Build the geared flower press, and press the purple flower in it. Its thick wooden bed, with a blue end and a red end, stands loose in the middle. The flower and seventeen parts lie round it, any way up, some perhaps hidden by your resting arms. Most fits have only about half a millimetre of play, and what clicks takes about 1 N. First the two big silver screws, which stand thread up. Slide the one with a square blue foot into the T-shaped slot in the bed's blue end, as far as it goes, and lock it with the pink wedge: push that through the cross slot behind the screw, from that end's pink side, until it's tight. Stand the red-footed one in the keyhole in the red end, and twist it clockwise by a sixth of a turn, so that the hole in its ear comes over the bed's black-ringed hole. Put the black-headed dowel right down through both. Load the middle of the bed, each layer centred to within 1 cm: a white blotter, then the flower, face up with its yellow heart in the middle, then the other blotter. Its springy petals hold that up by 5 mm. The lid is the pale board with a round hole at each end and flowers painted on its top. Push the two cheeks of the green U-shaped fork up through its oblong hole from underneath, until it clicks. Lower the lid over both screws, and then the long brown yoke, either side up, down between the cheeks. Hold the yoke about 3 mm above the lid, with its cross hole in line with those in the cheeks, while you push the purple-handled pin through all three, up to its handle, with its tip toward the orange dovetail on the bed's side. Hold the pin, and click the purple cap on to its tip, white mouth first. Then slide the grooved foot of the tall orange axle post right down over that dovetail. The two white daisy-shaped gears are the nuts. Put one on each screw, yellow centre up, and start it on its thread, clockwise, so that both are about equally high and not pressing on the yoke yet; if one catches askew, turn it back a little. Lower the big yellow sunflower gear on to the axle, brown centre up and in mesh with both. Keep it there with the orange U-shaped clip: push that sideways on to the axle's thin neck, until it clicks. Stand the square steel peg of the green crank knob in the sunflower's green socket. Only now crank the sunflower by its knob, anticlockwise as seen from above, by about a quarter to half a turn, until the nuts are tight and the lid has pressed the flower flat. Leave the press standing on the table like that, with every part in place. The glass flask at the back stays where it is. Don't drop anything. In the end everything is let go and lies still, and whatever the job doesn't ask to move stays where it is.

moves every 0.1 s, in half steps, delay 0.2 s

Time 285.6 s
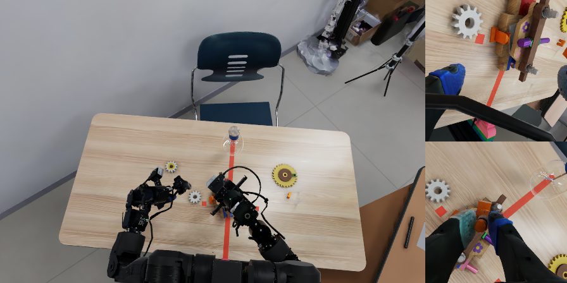C564 R504765338466569563576482562009e554748269 L477780334561572535559430541079e439740269

R485582507471548513492e465494515 L523564510477478488500
R492566505481530508492e494494519 L515528511489490493500e542518516
R497546506492514503492 L510508505e535516509
R496520504498506502492 L509496507
R496506500 L508496503
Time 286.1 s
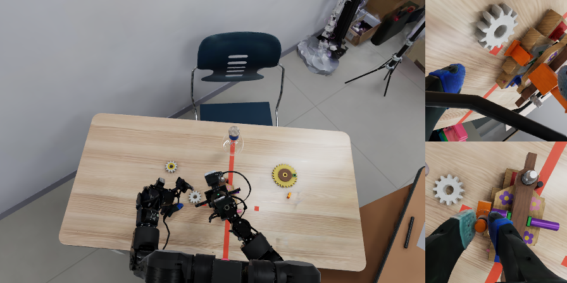C564 R500783338479580556595502532009e543748270 L479794336561573531544436563079e449746274

R496498502 L502498502
R496498502
R498496502
R496496502
hold
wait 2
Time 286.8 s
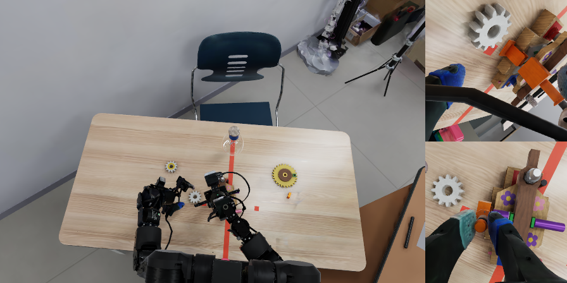C564 R499784338479581555595502532009e543748270 L480793337562572531543436563079e451746274

hold
R500504500
R498510500
R500510498
R502506496e513498509
Re513498509
hold
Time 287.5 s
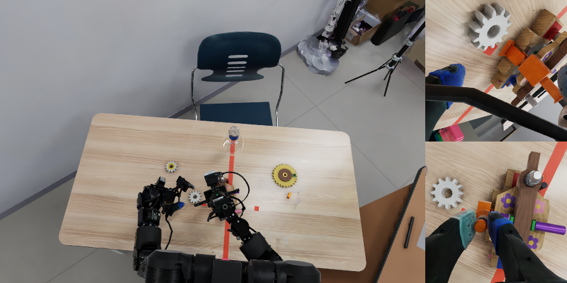C564 R499785338479581555595504531009e543748271 L480793337562572531543436563079e451746274

hold
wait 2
R500504500496498498492
R498504500492496499492
R498502500494498501492
Re511496513
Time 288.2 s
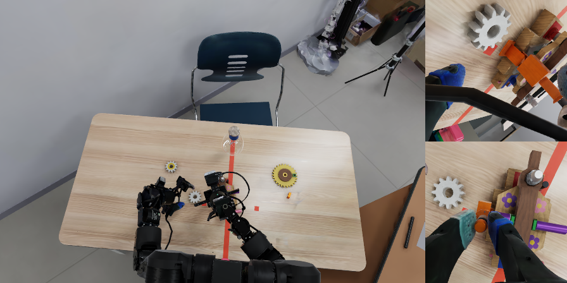C564 R499785339479582554594503533009e544748272 L480793337562572531543436563079e451746274

Re511496511
hold
hold
hold
R502504500496494500492
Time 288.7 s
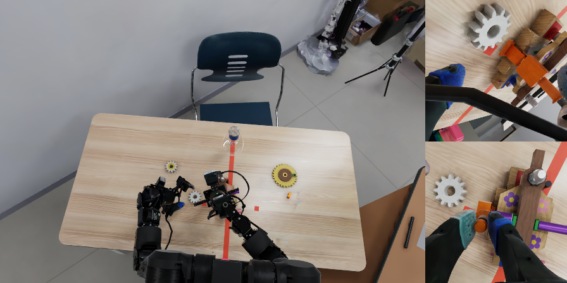C564 R499785338478582553594504533009e545747274 L480793337562572531543436563079e451746274

R504504502494490501492
R506502503496494500492
R504500504e513496513
Re511496511
hold
hold
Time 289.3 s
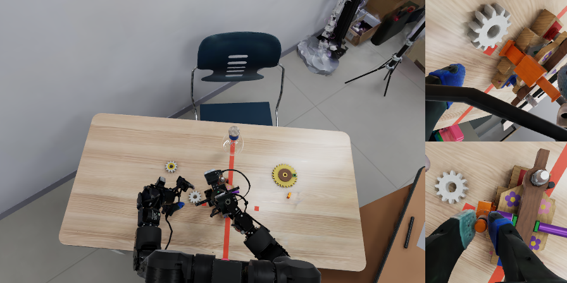C564 R499786339476583549593505537009e547747276 L480793337562572531543436563079e451746274

hold
R500500500500506498492
R498500498498510498492
R498500500498506498492
R496498500e505496510
Re509496507
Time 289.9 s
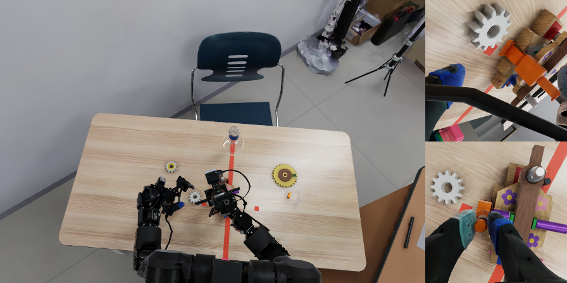C564 R499786338478584549594505533009e547746276 L480793337562572531543436563079e451746274

hold
hold
hold
R504502500
R506502501
R504502500
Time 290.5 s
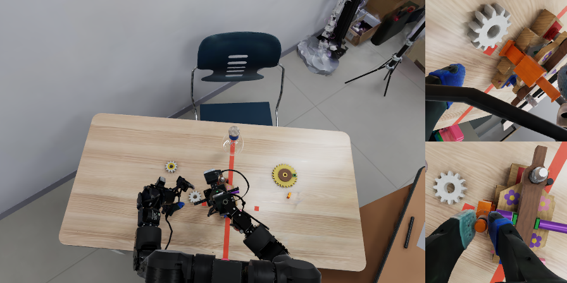C564 R499786338479584549594505533009e547746277 L480793337562572531543436563079e451746274

hold
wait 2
R496504498
R494506497
R494508499
R498512498
